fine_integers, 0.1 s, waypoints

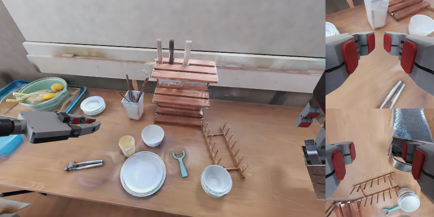R 392 -528 242, -5 -19 -98, -96 28 0, 106. L 536 303 159, 58 -50 -65, -66 -75 -1, 24. Base. Camera 78 -1 714, 71 -1 -71, -1 -100 0
39202,-52813,24215,17914,-23821,1765,10600,53624,30262,15860,24466,-9226,11362,2441,0,0,0

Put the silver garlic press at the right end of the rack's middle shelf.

40202,-52821,23215,17868,-23974,1670,10600,53633,30310,15843,24405,-9294,11338,2253,-30,-27,-3
